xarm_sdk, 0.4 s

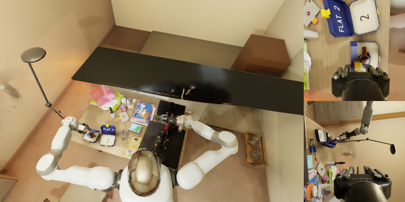R 489 -68 338, 21 98 -4, 11 2 99, 29. L 470 566 132, 23 -8 -97, -92 31 -24, 45. Camera -101 -20 1455, 56 -2 -83, -2 -100 1
right.set_servo_cartesian([489.0, -68.0, 338.0, 92.5, -5.7, 167.5])
right.set_gripper_position(240)
left.set_servo_cartesian([470.4, 565.6, 132.3, -165.9, -0.1, -108.7])
left.set_gripper_position(375)

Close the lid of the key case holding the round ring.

right.set_servo_cartesian([488.9, -68.1, 337.7, 92.5, -5.6, 167.6])
right.set_gripper_position(245)
left.set_servo_cartesian([418.3, 579.8, 98.2, -158.8, -0.5, -109.0])
left.set_gripper_position(373)
